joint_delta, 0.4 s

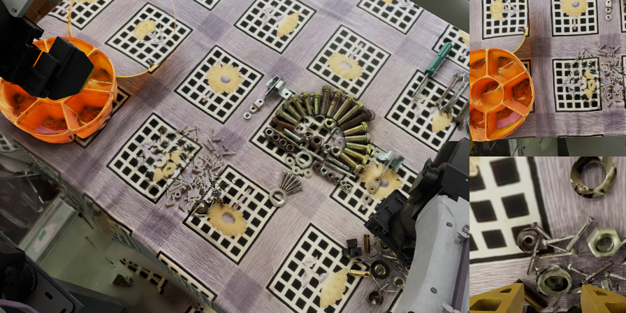R joints 4 125 97 -61 0 15, 420 -198 34, 2 1 -100, -18 -98 -1, 33. L joints 12 76 98 -85 6 12, 269 272 311, 47 0 -88, -2 -100 -1, 94. Camera 154 -91 749, 29 23 -93, 61 -79 0

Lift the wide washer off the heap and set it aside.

R501522503498503501501
